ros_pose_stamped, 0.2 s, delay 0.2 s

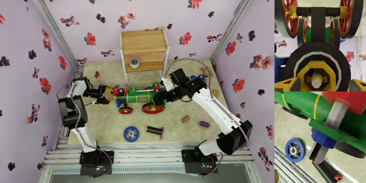R 264 -83 231, 16 52 -84, 47 -79 -40, 93. L 342 218 152, 6 -90 -44, 100 6 2, 52. Camera -129 44 961, 53 1 -85, -1 -100 -2
right_pose: {position: {x: 0.2639, y: -0.0831, z: 0.2310}, orientation: {x: -0.935, y: -0.213, z: -0.140, w: 0.245}}
right_gripper: {position: 0.0930}
left_pose: {position: {x: 0.3421, y: 0.2178, z: 0.1522}, orientation: {x: 0.585, y: 0.613, z: -0.358, w: 0.391}}
left_gripper: {position: 0.0520}

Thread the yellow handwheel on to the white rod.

right_pose: {position: {x: 0.2641, y: -0.0832, z: 0.2308}, orientation: {x: -0.935, y: -0.213, z: -0.140, w: 0.245}}
left_pose: {position: {x: 0.3343, y: 0.2009, z: 0.1498}, orientation: {x: 0.588, y: 0.599, z: -0.378, w: 0.392}}
left_gripper: {position: 0.0458}
